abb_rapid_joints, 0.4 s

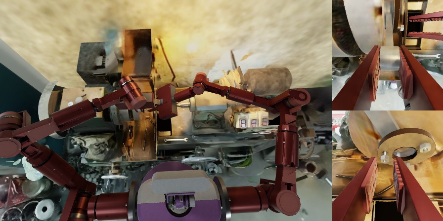R joints 12 75 2 -85 116 47 -27, 447 107 207, 0 77 -64, 100 0 1, 16. L joints -68 74 33 -101 -144 76 -61, 416 156 274, 9 0 -100, 0 -100 0, 16. Camera 62 32 1105, 38 -1 -92, -5 -100 -1
T_ROB_R: MoveAbsJ [12.0,74.8,1.9,-85.5,115.9,47.3,-26.8], vmax, fine, tool0;
T_ROB_R: g_MoveTo 15.6;
T_ROB_L: MoveAbsJ [-68.4,74.0,32.6,-100.6,-143.6,75.8,-60.5], vmax, fine, tool0;
T_ROB_L: g_MoveTo 16.3;

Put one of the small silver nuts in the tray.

T_ROB_R: MoveAbsJ [11.8,76.4,1.5,-84.3,115.7,47.7,-26.7], vmax, fine, tool0;
T_ROB_R: g_MoveTo 15.2;
T_ROB_L: g_MoveTo 0.0;
